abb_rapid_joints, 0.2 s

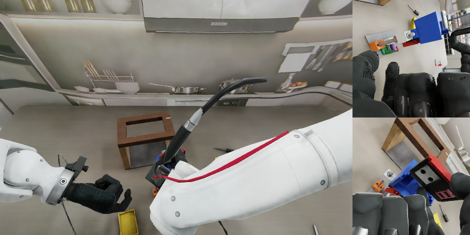R joints 3 -68 -23 -122 146 -51 -78, 400 7 241, 97 26 -3, 2 3 100, 39, tips -26 -123 181, -23 -177 181, -15 -132 119, 0 -126 108, 13 -127 98. L joints 155 44 -102 -106 120 37 26, 360 148 147, 61 -21 -76, -38 -92 -4, 20, tips -8 141 186, -8 170 181, -9 142 118, 2 139 106, 16 129 87. Camera 96 -6 694, 72 1 -69, 3 -100 1
T_ROB_R: MoveAbsJ [2.6,-68.2,-23.5,-121.9,146.1,-51.2,-78.3], vmax, fine, tool0;
T_ROB_R: g_MoveTo 38.6;
T_ROB_R: Set_thumb [-26.1,-123.5,180.9];
T_ROB_R: Set_index [-22.9,-176.5,180.6];
T_ROB_R: Set_middle [-14.8,-132.0,118.9];
T_ROB_R: Set_ring [-0.2,-126.5,107.5];
T_ROB_R: Set_little [12.5,-127.5,98.0];
T_ROB_L: MoveAbsJ [154.5,44.0,-101.7,-106.4,119.5,36.6,25.8], vmax, fine, tool0;
T_ROB_L: g_MoveTo 20.3;
T_ROB_L: Set_thumb [-7.9,141.4,186.5];
T_ROB_L: Set_index [-8.4,170.0,181.4];
T_ROB_L: Set_middle [-9.2,141.9,117.9];
T_ROB_L: Set_ring [1.9,139.1,106.0];
T_ROB_L: Set_little [16.2,129.1,86.9];

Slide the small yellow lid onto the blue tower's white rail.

T_ROB_R: MoveAbsJ [1.7,-68.9,-24.1,-120.7,145.9,-51.4,-77.7], vmax, fine, tool0;
T_ROB_R: g_MoveTo 32.7;
T_ROB_R: Set_thumb [-26.8,-123.4,180.9];
T_ROB_R: Set_index [-23.4,-177.4,180.9];
T_ROB_R: Set_little [12.6,-127.5,98.1];
T_ROB_L: g_MoveTo 19.1;
T_ROB_L: Set_index [-8.6,170.4,181.7];
